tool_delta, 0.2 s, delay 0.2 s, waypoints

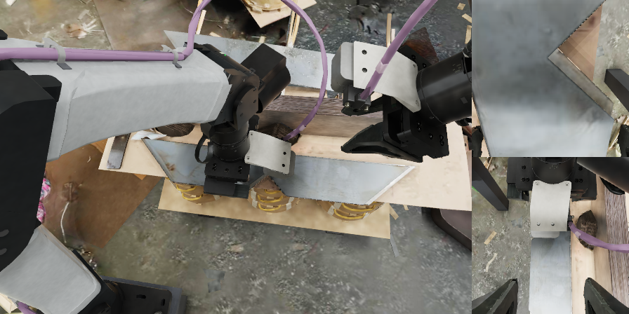R 113 362 183, -60 79 8, 14 0 99, 45. L -42 540 204, 0 100 -4, -15 -4 -99, 89. Camera 559, -7 92 38, 100 8 0

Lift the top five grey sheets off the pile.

R500500500500500500501 L500499499501499500460
